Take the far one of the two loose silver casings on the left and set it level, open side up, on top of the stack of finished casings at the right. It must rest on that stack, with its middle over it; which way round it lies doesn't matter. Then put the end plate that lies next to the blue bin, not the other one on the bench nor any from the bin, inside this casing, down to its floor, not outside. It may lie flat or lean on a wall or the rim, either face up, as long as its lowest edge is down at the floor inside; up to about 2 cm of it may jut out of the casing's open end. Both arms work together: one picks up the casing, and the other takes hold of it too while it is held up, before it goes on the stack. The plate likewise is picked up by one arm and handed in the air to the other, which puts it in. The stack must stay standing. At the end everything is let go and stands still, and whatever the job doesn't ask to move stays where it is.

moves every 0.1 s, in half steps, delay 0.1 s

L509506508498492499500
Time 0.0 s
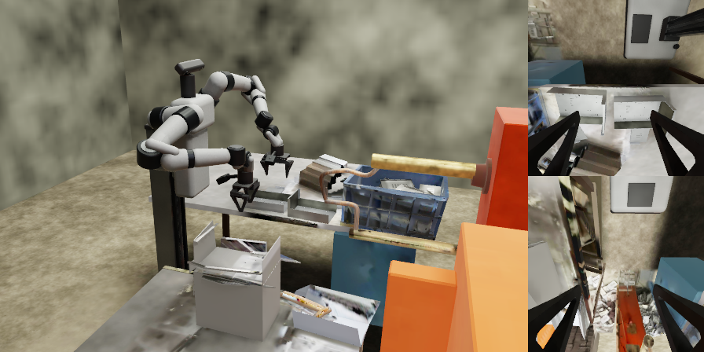C520 R484676650499600499533501594089e409612613 L515677735500600499406500534089e484589805

R498502496 L514514516496484500500
R498502496 L525524527493470500494
L531532541493462500494
L534536547496458500492e496504507
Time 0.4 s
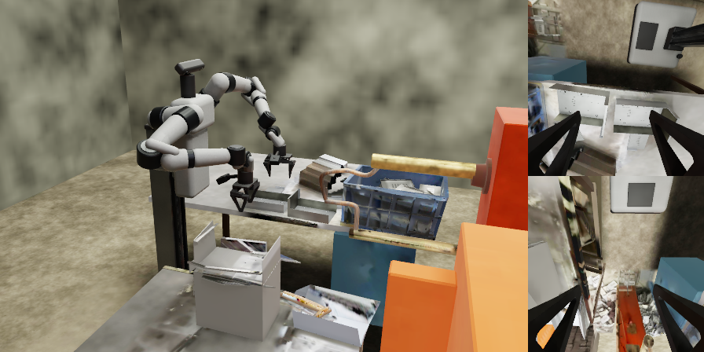C520 R484676650499600499533501594089e409612613 L520678736503600494402504521085e483591806

L531536545494460501495e498504503
L538530542492460498493
L542528535490462496495
L532538543493460500493
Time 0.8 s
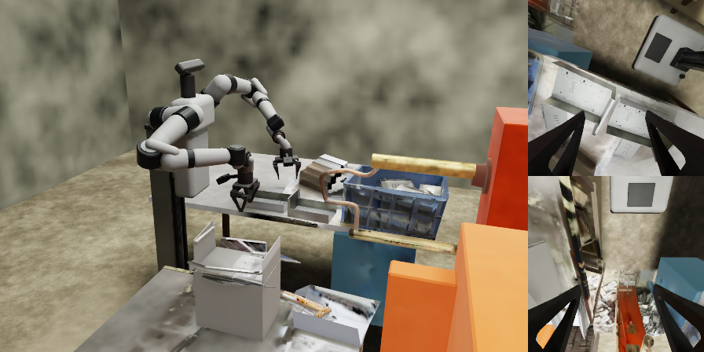C520 R484676650499600499533501594089e409612613 L529684744508599490401507493075e483593807

L531538541491460499500
L534534537489462498493
L534536540491460499500
L537534539491460499493
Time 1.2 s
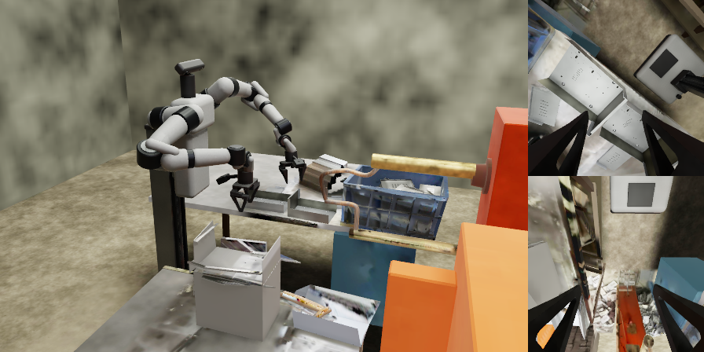C520 R484676650499600499533501594089e409612613 L538691753514598486408508462065e483597809

L536534536489460498500
L532532532489462498493
L529534530489462498500
L531532526489460498493
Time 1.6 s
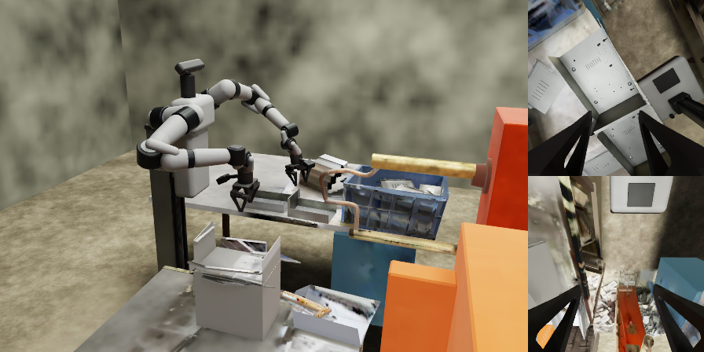C520 R484676650499600499533501594089e409612613 L546696760520597485422506438056e483601809

L531532526489460498500
L534538528490466496494
L539546536492470498500
L526536526494478501500
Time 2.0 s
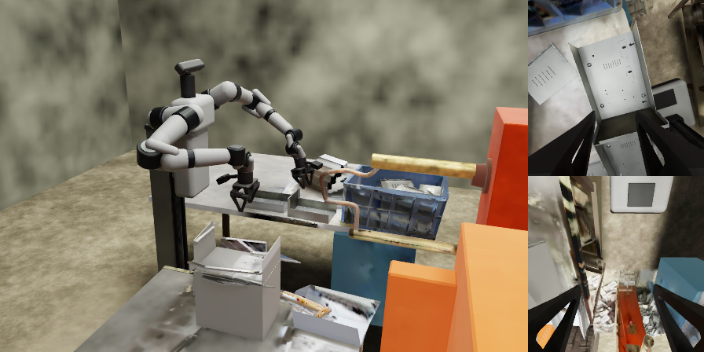C520 R484676650499600499533501594089e409612613 L553702765526595485438504422049e484606808

L523538519494482501500
L526538519494484499500
L523540519494486499495
L515536518496488500495
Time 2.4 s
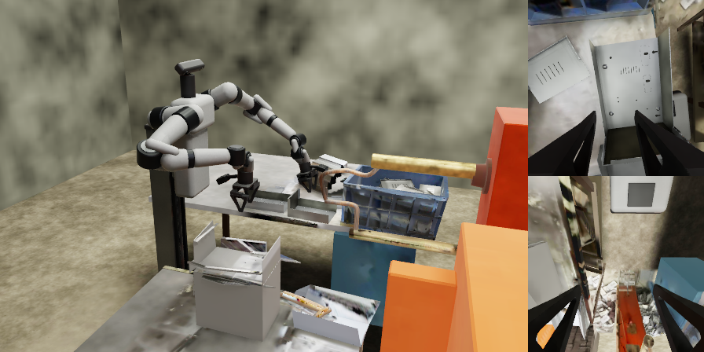C520 R484676650499600499533501594089e409612613 L559709771529595486449503414047e486612806

L517526510497492498500
L510516504
L507514504497496501500
L507514507
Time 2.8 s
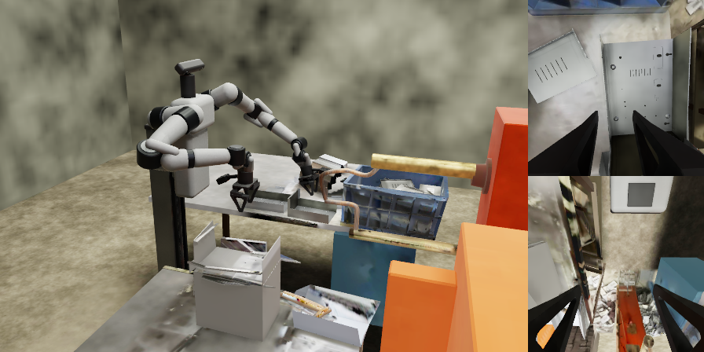C520 R484676650499600499533501594089e409612613 L562713773530594486454502411043e486616804

L509516508498494499500
L504514505
L503512502
L506510506498496499500
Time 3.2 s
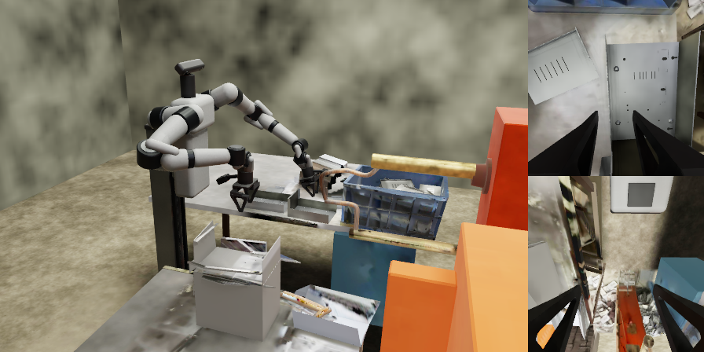C520 R484676650499600499533501594089e409612613 L563715774530594486456501410043e487619803

L507510507
L506512506498496499500
L502510504
L502504501
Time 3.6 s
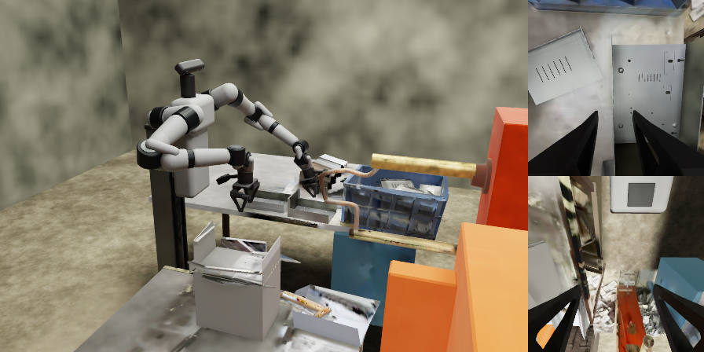C520 R484676650499600499533501594089e409612613 L564717775531594487459501409043e487620802

hold
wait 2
L499518502498500499494
L498534503500500500494
L493548503499498502491
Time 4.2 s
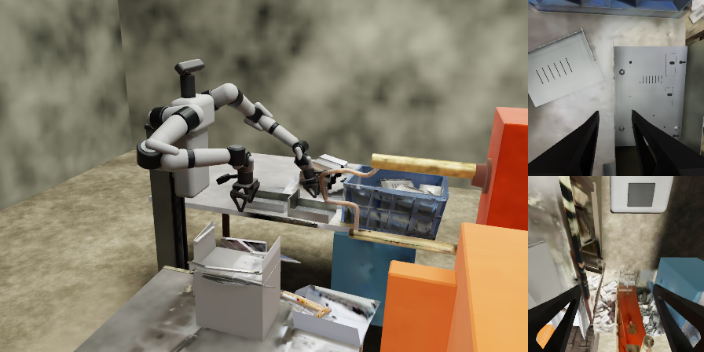C520 R484676650499600499533501594089e409612613 L565719776532594487459501409037e487622801

L494550499499498502494
L497544498499500502493
L498538496
L498520496498500499470
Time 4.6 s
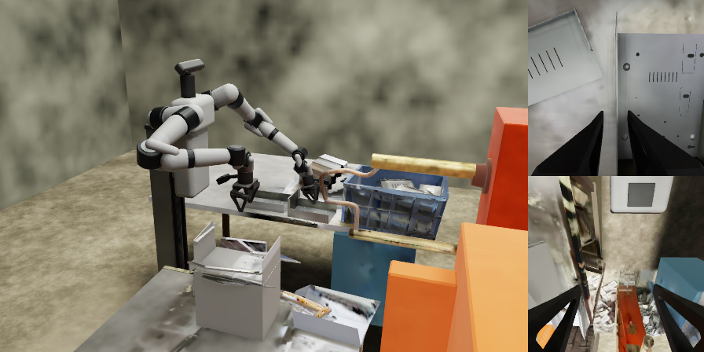C520 R484676650499600499533501594089e409612613 L564727776531594487459501409029e487626798

L499508497498500499472
L500502500500500500486
hold
hold
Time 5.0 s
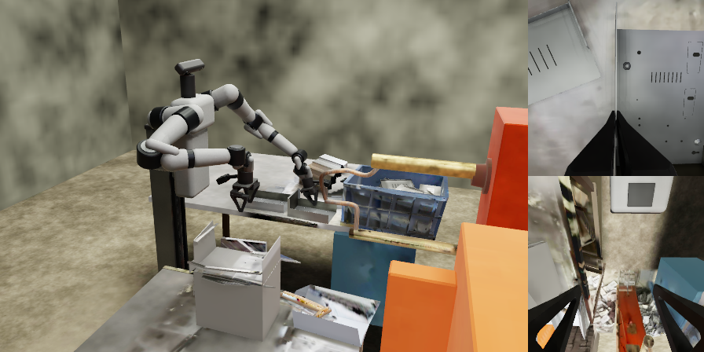C520 R484676650499600499533501594089e409612613 L564729776531594486459500409002e487627798

hold
L500476500
L500452500
L497422493
L505398489
L508406484
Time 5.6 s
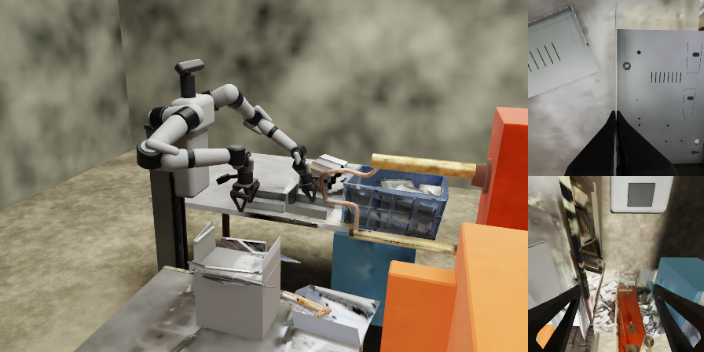C520 R484676650499600499533501594089e409612613 L561719774530595486460499409002e486622802

L506428487
L499464494
L498486496
L501494498
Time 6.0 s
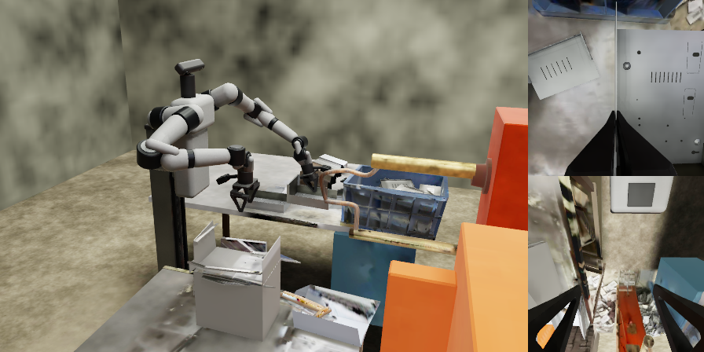C520 R484676650499600499533501594089e409612613 L562710773531594487460500409002e486616805

L501494498
L504492498
L504492498
L502492497
L503492499
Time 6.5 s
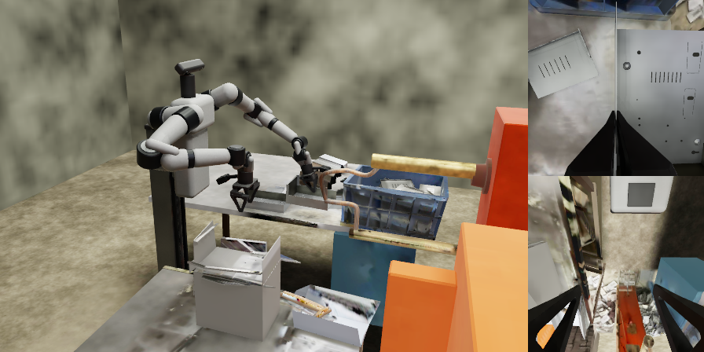C520 R484676650499600499533501594089e409612613 L562711773531594487460500409002e486616805

L501496498
hold
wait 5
R506496506502506501500 L496482483500504500498
R510494511502512501500 L493462470500510500498
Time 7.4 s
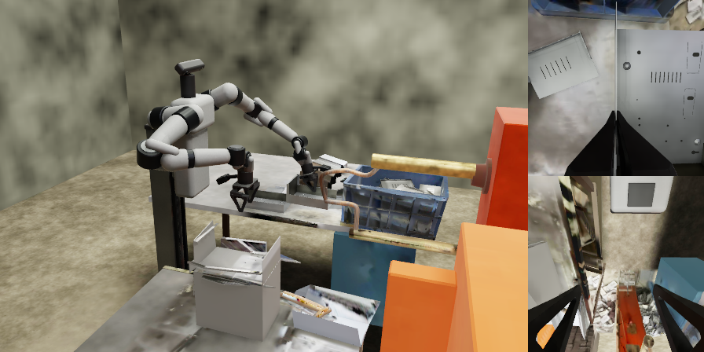C520 R484676650499600499534501594089e409612613 L562710772531594486459500409002e486615805

R514492516503518502493 L494444456498516499498
R518488520503518502493e517478499 L496438457499516497498
R518486520503518502500e520470498 L492442460501516498498
R527480514503518499494 L490446456500516500498
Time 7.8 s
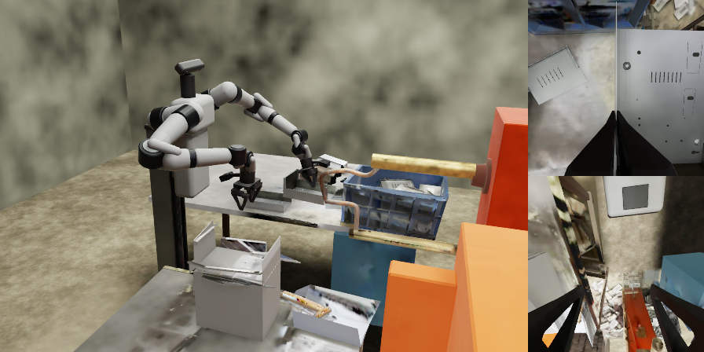C520 R485676654496600501544501590082e411612614 L560699764529594483450500413002e486609806

R530482509503522499494 L491446454500516500498
R520488524505520503500e518488502 L490444452500518500498
R508492517503512502500e514474499 L496464469501510498498
R520484510501512498495 L493470465501510498498
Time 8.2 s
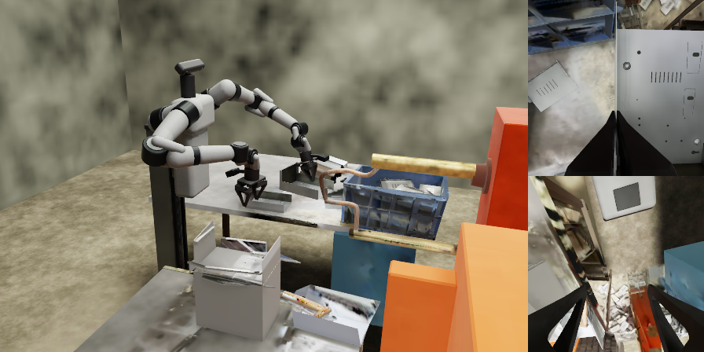C520 R489674657494600504556500583076e414610614 L558689754527594480441500420002e487605806

R526484511501518498495 L486472454502514501498
R521488520503520502500e518486502 L486460435500520500498
R508492517503512502500e515472502 L497470451497512498498e511486486
R517484510503512499494 L494480452498514499498e512488484
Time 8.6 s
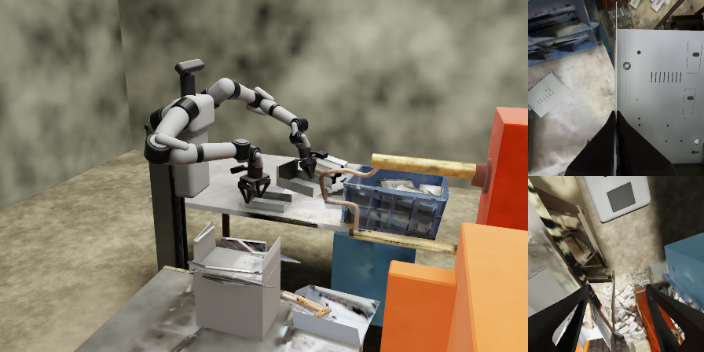C520 R491673660494600506565500576071e417608614 L555682744525594477432500426002e489603804

R525482513503518499494 L490482444501518498498
R521488520505522503500 L489476427498522499498
R509492515505512503500e517476503 L495484450498514499498
R509492515503512502495e518466504 L490492447498514499498
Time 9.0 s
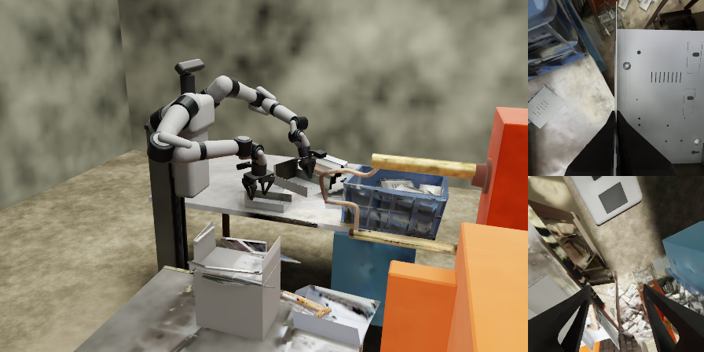C520 R495671662493599509574499568064e419606614 L553678734522594474425500434002e491603800

R523482516503516499494 L486498439501516498498
R531478519503520499500 L482494423500520500498
R515490518504512500500 L489494442498514499498
R512492515503512502495e516478505 L495492447499514497498
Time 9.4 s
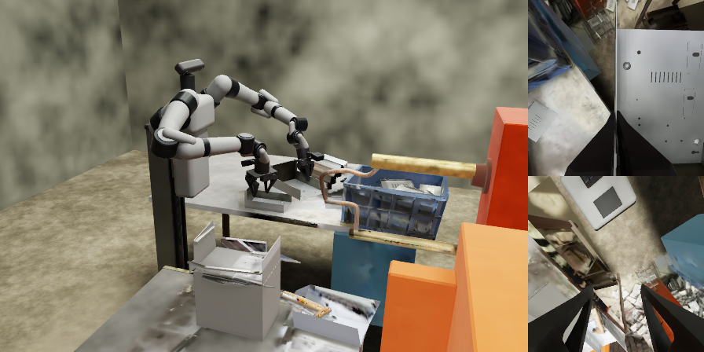C520 R499669665495599511581498559059e422603615 L549678722519594472418499442002e495606795

R513490517505518503495e520472505 L489498442501516498498
R526480519504522500500 L482498423500520500498
R522482514502512497500 L488498443497514501498e516504470
R514490516503512502494 L491498450498512499498
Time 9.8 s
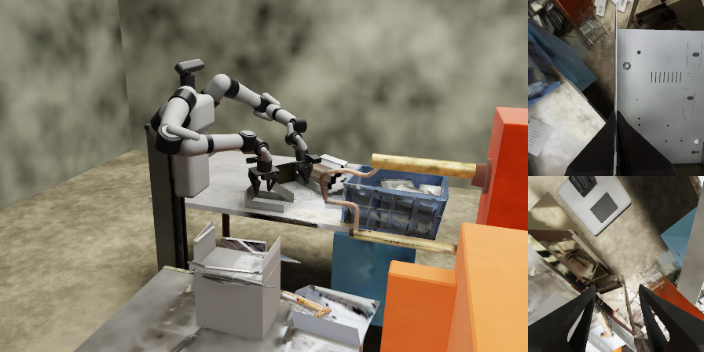C520 R500668667494599513587499550053e425600616 L546677712516594471413500451002e498608790

R515490518503516502494e519486507 L494498445501514498498
R519488526505520503500e524482507 L488496424499520497498
R517486515503512499500 L486496442497514501498
R519486512504510498495 L490498452499512502498
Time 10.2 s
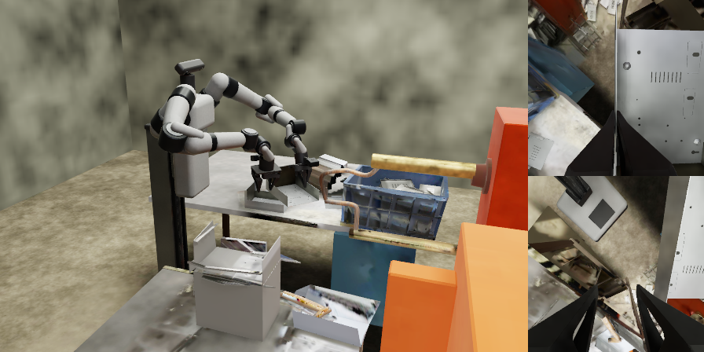C520 R503667671493598516592500540047e428600617 L543676700513594468408500461002e501609782

R513492513504512500495 L494500456500512500498
R516492517504512500500 L493500451501512498498
R515490514503510499500e515486507 L491498454500510500498
R513490510503508499500e513480506 L493496463500508500498
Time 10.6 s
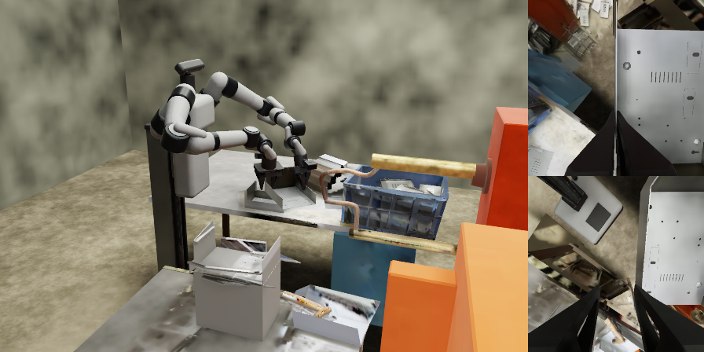C520 R505666673494598518594500534042e430600617 L542677694511594468406500467002e502609777

R509492505 L498498480
R506494506501504498500 L500504488501504498498
R505496508502506501500 L498504487
R505496508 L497502482500504500498
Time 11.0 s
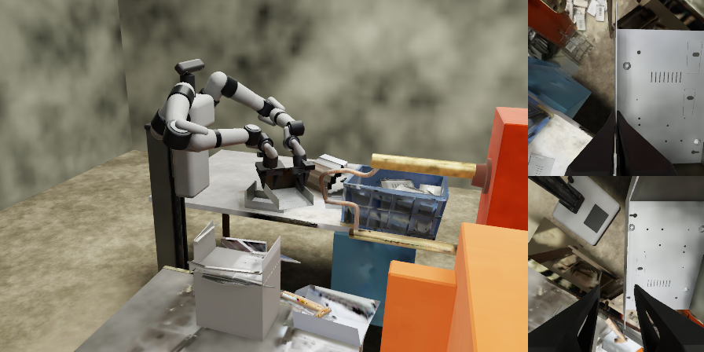C520 R506665673495598518595500530042e431598618 L541676689511594467404500470002e503609774

R504494509 L499500483
R504496505502504501500 L501500487500504500498
R504496505e507486504 L500502488
R504496505502504501500e507484504 L500500488500504500498
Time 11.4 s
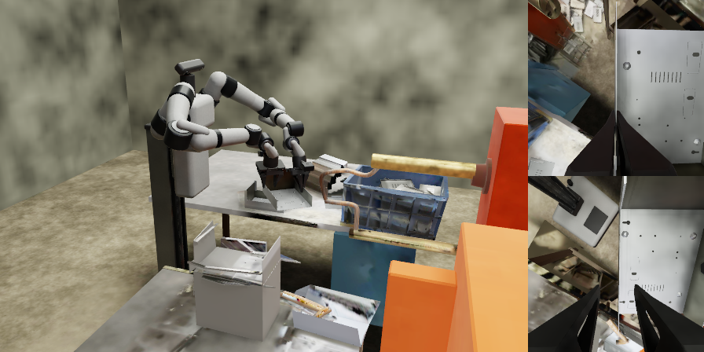C520 R506665674494598519596500528042e432598618 L540676686509594467404500473002e504609772

R507494504 L501500487
R507494504 L502500492
R505496503 L503502495
R503496502 L504502498
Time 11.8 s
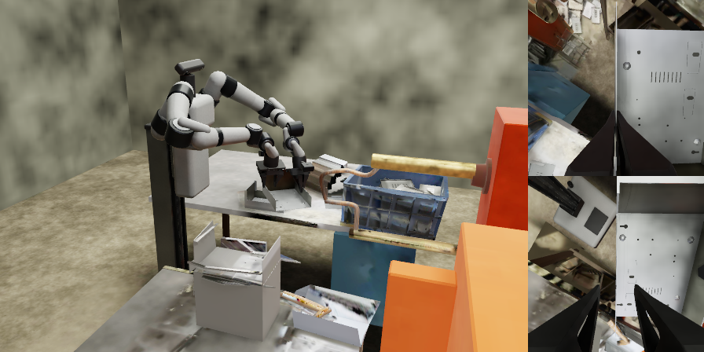C520 R506665675494598519596501527042e433596619 L540676685509594467403500474002e504609771

R503496502 L504502498
hold
hold
hold
